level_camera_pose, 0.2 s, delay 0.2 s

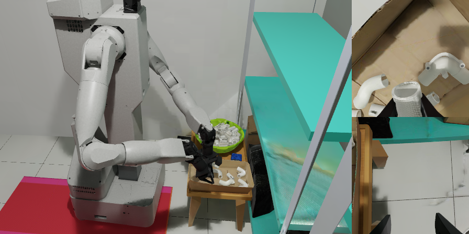R 175 1117 1096, 56 82 -8, -14 -1 -99, 39. L 177 1214 1294, 4 99 -10, -65 11 75, 19. Base. Camera 1350, 0 56 83, 100 0 0
R544779524556582492486499401039 L544804574504599490435511575019 B500500500

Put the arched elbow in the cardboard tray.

R544779524557582492486499401040 L544815568504599488434512574000
